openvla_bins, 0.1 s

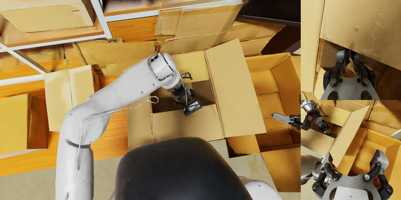R 446 12 544, -44 -50 74, 84 -51 16, 121. L 182 23 733, 60 55 58, -79 53 31, 0. Camera 950, 0 -27 -96

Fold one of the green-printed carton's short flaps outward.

128 128 128 128 128 128 255 129 127 115 128 128 128 0
